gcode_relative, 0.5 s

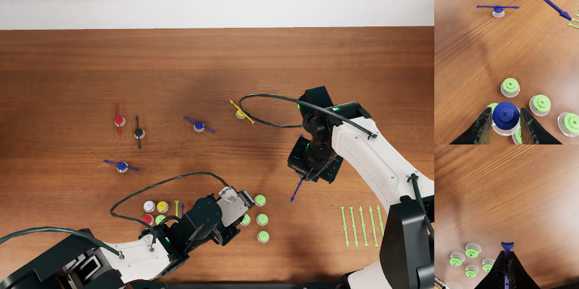R 266 -166 94, -8 6 -100, -50 -87 -2, 3. L 199 -21 62, 48 -68 -55, -81 -58 0, 24. Camera 9 28 897, 38 1 -92, 0 -100 -1

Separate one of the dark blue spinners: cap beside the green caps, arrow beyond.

T1 G91 G1 X-38.6 Y-40.1 Z-20.2 A0.3 B0.4 C11.8 S0.0
T2 G91 G1 X-38.8 Y-2.7 Z-14.0 A1.2 B0.9 C-2.8 S0.0
